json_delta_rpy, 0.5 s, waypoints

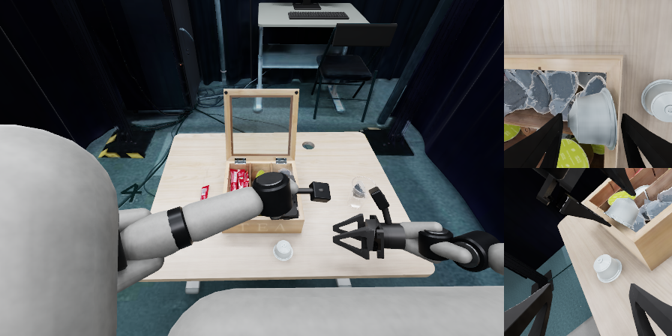R 363 -143 117, 19 95 -25, 76 -31 -57, 66. L 448 -30 103, 25 -23 -94, -97 2 -26, 49. Base. Camera 64 62 653, 70 0 -72, -1 -100 0

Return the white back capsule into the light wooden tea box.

{"right": {"position": {"x": 0.0, "y": 0.1, "z": -0.1}, "rotation": {"roll": 0.0, "pitch": -0.1, "yaw": 0.0}, "grip": 0.74}, "left": {"position": {"x": 2.1, "y": -0.8, "z": -8.9}, "rotation": {"roll": 0.0, "pitch": 0.1, "yaw": 0.1}, "grip": 0.49}}
